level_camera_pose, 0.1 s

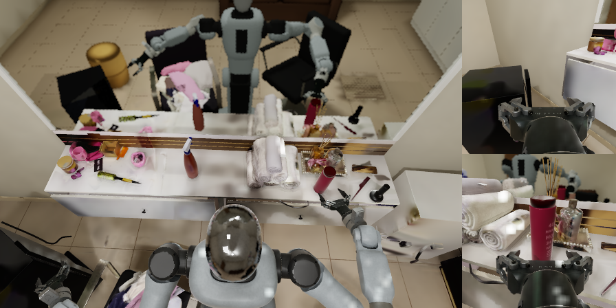R 476 1177 567, -21 39 90, 97 0 23, 102. L -824 1250 222, -67 41 63, 69 1 72, 102. Camera 1260, -1 83 56, 100 1 0
R619794392479539590597500523102 L294812305433541563569501572102

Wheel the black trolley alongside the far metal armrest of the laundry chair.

L280820305426538555559500580102
